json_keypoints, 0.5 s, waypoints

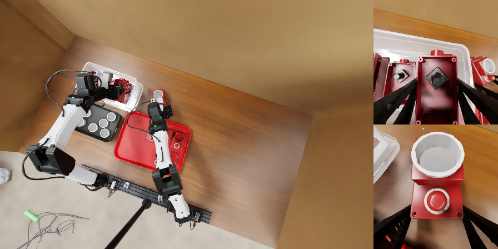R 502 85 24, 54 28 -80, 46 -89 0, 85. L 509 324 121, 60 -17 -78, 3 -97 24, 67. Camera 365 -132 944, 10 4 -99, 34 -94 0
{"right": {"points": [437.3, 52.2, 120.2, 477.6, 131.9, 24.4, 525.5, 38.8, 24.4]}, "left": {"points": [437.2, 344.1, 215.5, 510.2, 281.4, 131.7, 507.5, 365.8, 111.2]}}

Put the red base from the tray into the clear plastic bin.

{"right": {"points": [436.4, 52.2, 116.5, 476.8, 130.9, 20.3, 524.1, 39.0, 20.6]}, "left": {"points": [436.6, 340.8, 197.0, 507.4, 292.1, 110.1, 507.1, 336.1, 97.3]}}
